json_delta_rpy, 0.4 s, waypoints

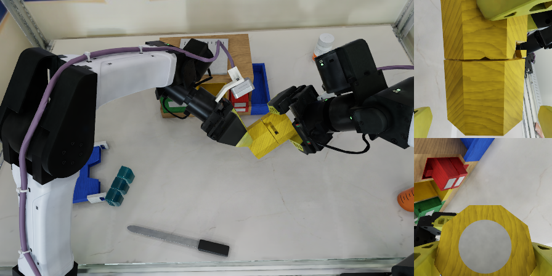R 300 -121 135, 45 42 -78, -56 -55 -62, 64. L 288 -43 113, -41 -79 -46, -74 0 67, 86. Camera -41 14 619, 54 4 -84, -1 -100 -5

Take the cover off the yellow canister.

{"right": {"position": {"x": 0.0, "y": 0.0, "z": -0.7}, "rotation": {"roll": -0.1, "pitch": 0.1, "yaw": 0.0}, "grip": 0.25}, "left": {"position": {"x": -7.4, "y": -14.3, "z": -8.7}, "rotation": {"roll": -0.9, "pitch": 0.4, "yaw": 0.1}, "grip": 0.94}}
